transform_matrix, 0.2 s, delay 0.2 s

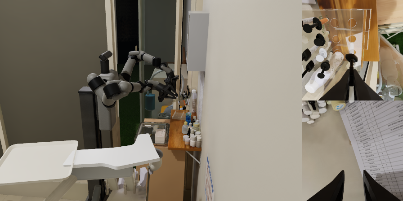R 476 -126 250, 88 -28 -38, 42 83 36, 26. L 466 150 211, 31 -5 -95, -93 18 -31, 5. Camera 487 -1752 810, -10 93 -34, 99 10 0
right matrix: -0.217 0.424 0.879 0.476 0.475 0.833 -0.284 -0.126 -0.853 0.356 -0.382 0.250; gripper: 0.026
left matrix: -0.187 -0.933 0.309 0.466 -0.982 0.182 -0.046 0.150 -0.013 -0.312 -0.950 0.211; gripper: 0.005

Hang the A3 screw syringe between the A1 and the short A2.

left matrix: -0.191 -0.930 0.314 0.447 -0.981 0.185 -0.051 0.152 -0.010 -0.318 -0.948 0.274; gripper: 0.000
